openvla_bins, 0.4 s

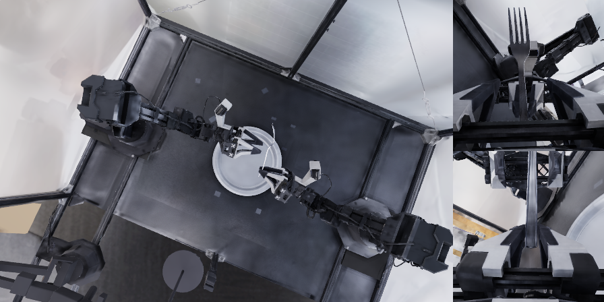R 118 63 867, -86 -51 2, 24 -38 89, 14. L 100 -14 834, 96 27 -8, -19 41 -89, 59. Camera 1027, 0 -8 -100

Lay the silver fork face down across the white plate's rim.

139 167 133 97 169 99 0 87 115 120 125 127 129 255
